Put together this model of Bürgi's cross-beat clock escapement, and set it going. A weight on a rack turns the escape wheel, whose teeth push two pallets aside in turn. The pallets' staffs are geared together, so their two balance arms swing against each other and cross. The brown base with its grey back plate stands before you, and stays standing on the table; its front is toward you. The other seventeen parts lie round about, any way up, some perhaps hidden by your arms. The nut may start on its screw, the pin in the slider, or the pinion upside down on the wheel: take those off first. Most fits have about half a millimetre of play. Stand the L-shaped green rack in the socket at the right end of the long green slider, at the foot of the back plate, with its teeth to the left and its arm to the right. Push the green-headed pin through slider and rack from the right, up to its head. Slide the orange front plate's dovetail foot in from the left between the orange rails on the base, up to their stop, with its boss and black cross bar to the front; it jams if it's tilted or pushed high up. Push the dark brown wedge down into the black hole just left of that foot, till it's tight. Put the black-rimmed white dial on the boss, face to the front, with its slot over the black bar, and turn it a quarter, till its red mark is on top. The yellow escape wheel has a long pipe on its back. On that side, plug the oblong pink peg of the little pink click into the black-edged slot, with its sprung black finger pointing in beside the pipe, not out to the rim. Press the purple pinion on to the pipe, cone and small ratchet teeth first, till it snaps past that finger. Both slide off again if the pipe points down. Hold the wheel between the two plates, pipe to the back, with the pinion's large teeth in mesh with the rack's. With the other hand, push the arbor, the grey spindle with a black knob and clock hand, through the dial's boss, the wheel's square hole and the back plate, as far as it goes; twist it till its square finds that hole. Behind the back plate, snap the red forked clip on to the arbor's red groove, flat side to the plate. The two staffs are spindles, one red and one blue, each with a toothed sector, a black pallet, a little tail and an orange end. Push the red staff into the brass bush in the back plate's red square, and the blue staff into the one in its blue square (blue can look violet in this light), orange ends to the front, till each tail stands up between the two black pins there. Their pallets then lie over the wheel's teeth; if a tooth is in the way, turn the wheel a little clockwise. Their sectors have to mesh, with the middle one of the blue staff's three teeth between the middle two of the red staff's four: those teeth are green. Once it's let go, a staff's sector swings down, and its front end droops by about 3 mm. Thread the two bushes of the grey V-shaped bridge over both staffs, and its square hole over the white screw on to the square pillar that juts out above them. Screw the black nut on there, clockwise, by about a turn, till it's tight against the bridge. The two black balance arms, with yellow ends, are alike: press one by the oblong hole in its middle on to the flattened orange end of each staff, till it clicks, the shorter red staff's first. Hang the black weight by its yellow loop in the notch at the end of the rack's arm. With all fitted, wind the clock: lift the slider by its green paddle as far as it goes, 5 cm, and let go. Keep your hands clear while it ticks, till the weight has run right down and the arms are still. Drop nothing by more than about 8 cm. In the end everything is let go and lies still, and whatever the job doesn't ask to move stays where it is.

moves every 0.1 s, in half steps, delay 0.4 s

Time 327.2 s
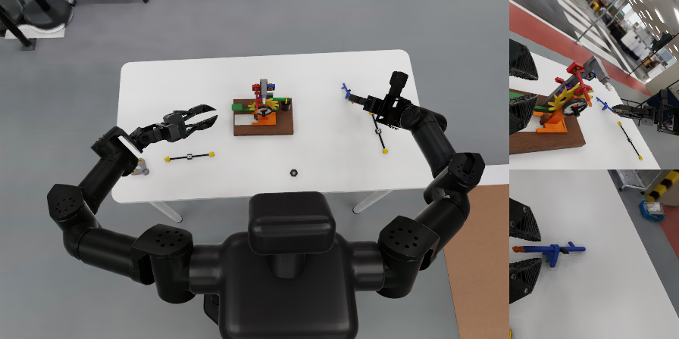C572 R590803418465571561588547496021e618716305 L464766385582532547522559422017e390712281

R498502504
hold
hold
hold
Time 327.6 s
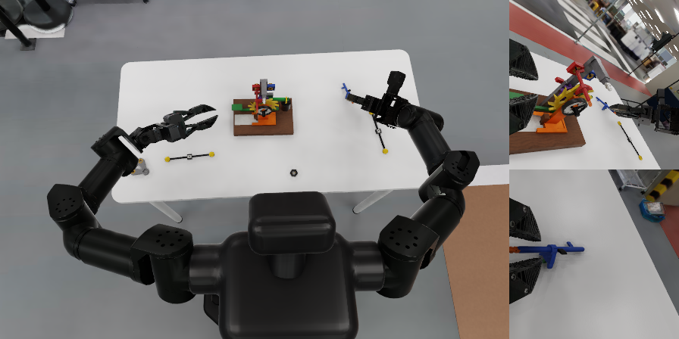C572 R589805419465571561588547496021e616717306 L464766385582532547522559422017e390712281

R501498502502500499479
R500498500500500500479
R502500499500500500487
R503500500500500500493
